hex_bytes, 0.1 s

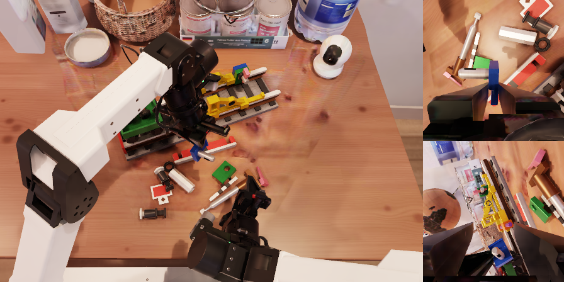R 89 660 224, 12 34 93, -30 91 -29, 47. L -9 655 320, 23 96 -17, -82 29 49, 12. Camera 784, 3 90 44, 100 -3 0

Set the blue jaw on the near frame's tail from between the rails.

74983C80C83F7D973072C800800800800800800FFF
